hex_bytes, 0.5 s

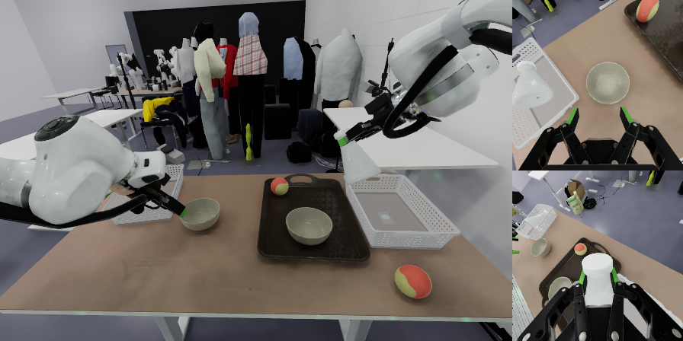R 277 273 663, -55 69 46, 76 20 61, 50. L -260 391 507, 18 87 47, 84 11 -53, 89. Camera 496, -2 48 88, 100 5 0

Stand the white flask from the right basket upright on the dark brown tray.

8D26C5989A25B4C5E9E2E800800800800800800000
